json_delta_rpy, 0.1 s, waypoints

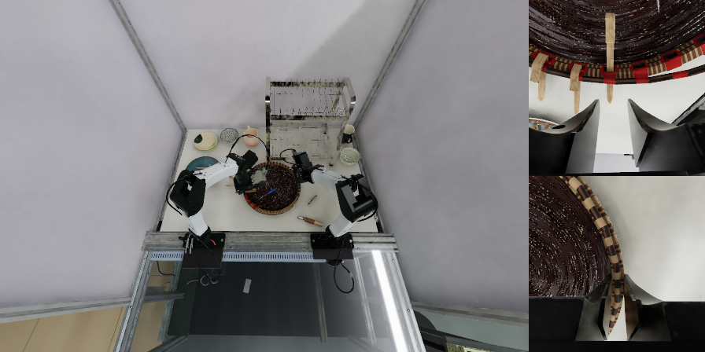R 328 -169 46, 52 11 -85, 22 -98 1, 14. L 247 141 78, 0 -9 -100, -97 -26 2, 34. Camera -190 -4 979, 50 2 -87, 1 -100 -2

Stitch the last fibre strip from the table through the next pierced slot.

{"right": {"position": {"x": -5.2, "y": -6.5, "z": -3.0}, "rotation": {"roll": -1.8, "pitch": 1.3, "yaw": -0.7}, "grip": 0.00}, "left": {"position": {"x": -1.3, "y": 8.3, "z": -17.5}, "rotation": {"roll": 1.1, "pitch": 0.0, "yaw": -0.4}}}
